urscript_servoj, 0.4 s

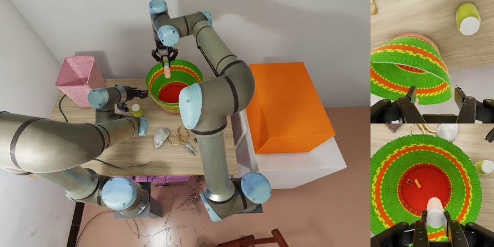R joints 108 -56 61 -95 -91 17, 654 87 321, 0 0 -100, -3 100 0, 27. L joints 78 -86 140 -191 -103 4, 519 223 272, 65 -36 -68, 40 91 -10, 65. Camera -130 3 1082, 48 -1 -88, -4 -100 -1
servoj([1.8847, -0.9742, 1.0646, -1.6656, -1.5818, 0.2955]) # right
rq_move(175) # right
servoj([1.3530, -1.5026, 2.4450, -3.3285, -1.7924, 0.0726]) # left
rq_move(66) # left

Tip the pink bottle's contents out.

servoj([1.9271, -1.0692, 1.1077, -1.6122, -1.5814, 0.4193]) # right
rq_move(255) # right
servoj([1.3396, -1.3016, 2.5292, -3.9548, -1.8839, 0.0597]) # left
rq_move(64) # left
